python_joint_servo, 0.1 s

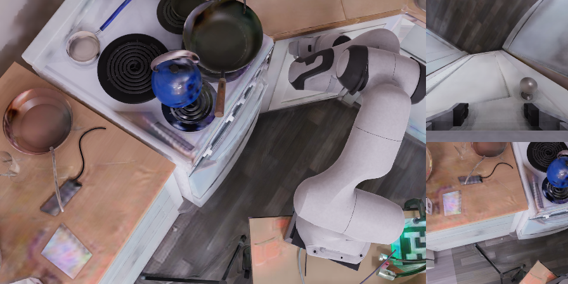R joints -86 63 12 -111 -9 196 -143, 206 -578 -107, 27 -34 -90, 89 45 10, 76. Camera 233 260 1569, 9 -23 -97, -92 -38 0
arm.servo_j([-1.493, 1.094, 0.201, -1.940, -0.163, 3.423, -2.504])
arm.gripper.move(0.076)

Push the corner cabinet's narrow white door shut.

arm.servo_j([-1.456, 1.101, 0.171, -1.911, -0.159, 3.417, -2.515])
arm.gripper.move(0.078)
